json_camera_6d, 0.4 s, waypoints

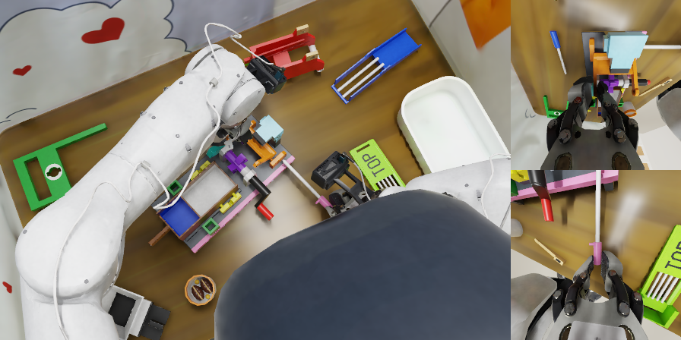R 155 77 975, -47 4 88, 70 -60 40, 13. L -41 -74 934, 2 20 98, 70 70 -16, 7. Camera 1030, 0 -21 -98
{"right": {"position": [0.155, 0.077, 0.975], "rotation": [-0.539, -0.803, -0.256, 0.698, -0.596, 0.398], "gripper": 0.013}, "left": {"position": [-0.041, -0.074, 0.934], "rotation": [0.717, -0.686, 0.122, 0.697, 0.700, -0.156], "gripper": 0.007}}

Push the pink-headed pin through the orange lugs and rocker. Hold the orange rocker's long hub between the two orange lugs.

{"right": {"position": [0.155, 0.077, 0.975], "rotation": [-0.539, -0.803, -0.255, 0.698, -0.595, 0.397], "gripper": 0.000}, "left": {"position": [-0.033, -0.077, 0.942], "rotation": [0.718, -0.685, 0.122, 0.695, 0.701, -0.157], "gripper": 0.000}}
